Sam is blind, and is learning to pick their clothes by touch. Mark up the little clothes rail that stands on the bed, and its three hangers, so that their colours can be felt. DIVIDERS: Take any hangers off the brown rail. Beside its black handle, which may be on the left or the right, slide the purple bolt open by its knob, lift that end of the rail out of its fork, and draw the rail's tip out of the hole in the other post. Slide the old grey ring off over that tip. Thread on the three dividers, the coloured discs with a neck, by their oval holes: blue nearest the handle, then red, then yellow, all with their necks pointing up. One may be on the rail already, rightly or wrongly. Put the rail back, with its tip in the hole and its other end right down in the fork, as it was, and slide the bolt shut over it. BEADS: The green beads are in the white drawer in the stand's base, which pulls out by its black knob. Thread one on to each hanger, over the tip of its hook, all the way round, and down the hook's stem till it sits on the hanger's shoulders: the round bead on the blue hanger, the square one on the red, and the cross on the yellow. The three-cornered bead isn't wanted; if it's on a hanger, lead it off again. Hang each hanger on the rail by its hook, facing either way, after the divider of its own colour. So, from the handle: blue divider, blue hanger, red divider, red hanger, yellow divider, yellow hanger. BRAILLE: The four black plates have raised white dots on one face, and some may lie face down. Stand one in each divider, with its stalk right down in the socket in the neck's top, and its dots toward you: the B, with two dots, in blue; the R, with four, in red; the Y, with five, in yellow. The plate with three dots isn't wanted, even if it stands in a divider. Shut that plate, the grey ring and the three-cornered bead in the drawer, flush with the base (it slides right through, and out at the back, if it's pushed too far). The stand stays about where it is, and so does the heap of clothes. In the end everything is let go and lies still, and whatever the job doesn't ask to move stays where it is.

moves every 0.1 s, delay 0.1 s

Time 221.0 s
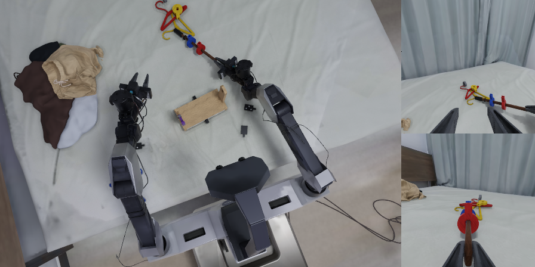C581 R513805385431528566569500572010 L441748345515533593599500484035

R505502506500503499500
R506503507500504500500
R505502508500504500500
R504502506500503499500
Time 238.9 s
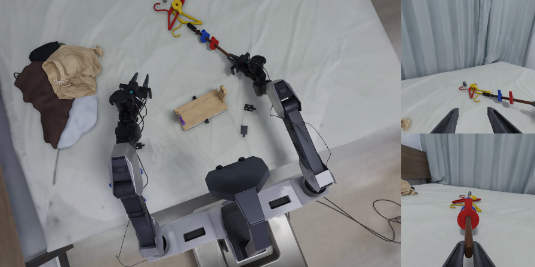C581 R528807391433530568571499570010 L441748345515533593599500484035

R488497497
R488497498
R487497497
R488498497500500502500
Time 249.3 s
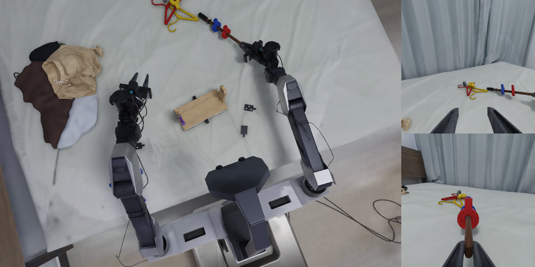C581 R543807406433531567570500571010 L441748345515533593599500484035

R494497495
R494496494500499500500
R495496493500498500500
R496496492501497500500
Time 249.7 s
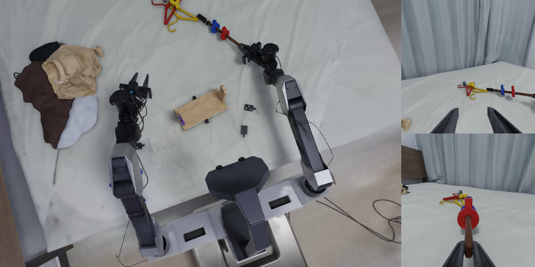C581 R542807403432531567570500571010 L441748345515533593599500484035

R496497492
R496496493500498501500
R495496493
R496496496
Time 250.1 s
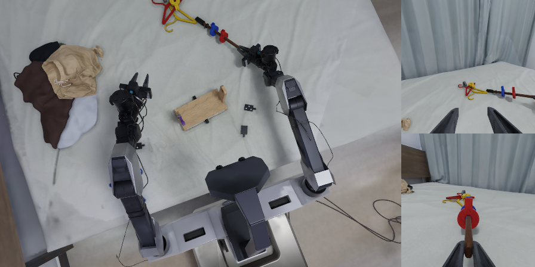C581 R541807400431531565568500573010 L441748345515533593599500484035

R496496496501498500500
R496497495
R497497495
R497497496500498501500
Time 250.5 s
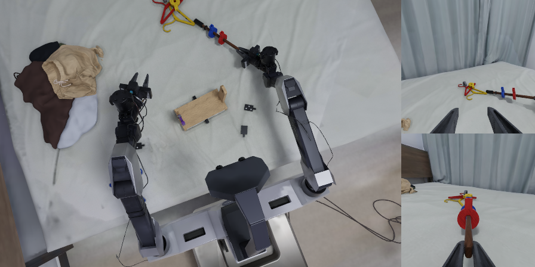C581 R540807399430531564567499574010 L441748345515533593599500484035

R497497497
R498497498
R499497499
R499497500
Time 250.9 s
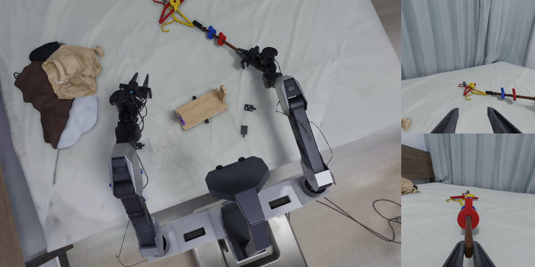C581 R539807397429531563566500575010 L441748345515533593599500484035

R499497500
R499497500
R499497500
R499497501
R500498501
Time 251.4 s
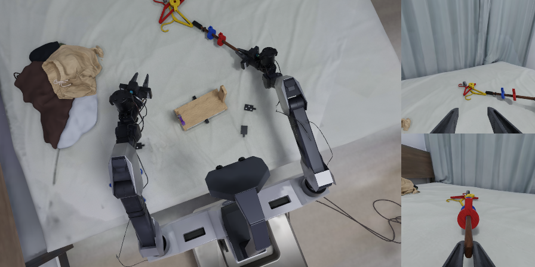C581 R539806397429531563566500575010 L441748345515533593599500484035

hold
R499499499
R498499498
R496498497500499500500
R495499496
R495499496500498499500
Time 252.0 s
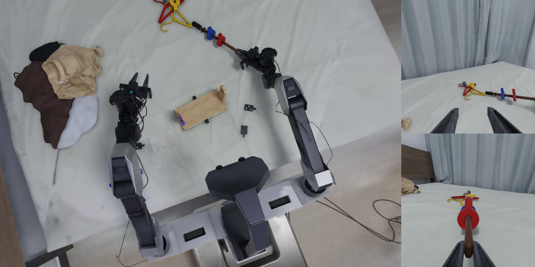C581 R538806396428531562566500575010 L441748345515533593599500484035

R495499496
R495500495
R494500495
R495500496500499500500
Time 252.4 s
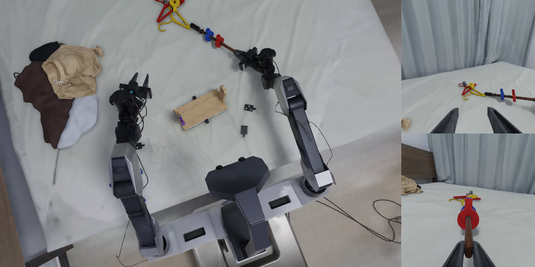C581 R536806395428532561565499576010 L441748345515533593599500484035

R496500497
R498501498
hold
hold
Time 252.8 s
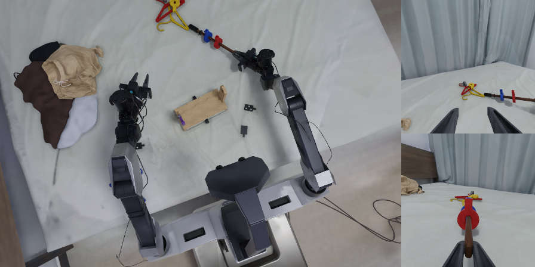C581 R535806394427531561564500577010 L441748345515533593599500484035

hold
hold
R504500502500500500490
R507500504
R509500504
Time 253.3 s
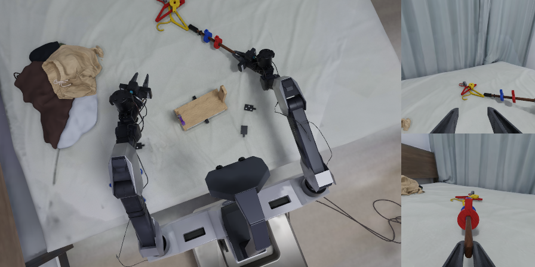C581 R534806394427531560563500577010 L441748345515533593599500484035

R511499506
R508494504
R505488502499502499491
R502482501
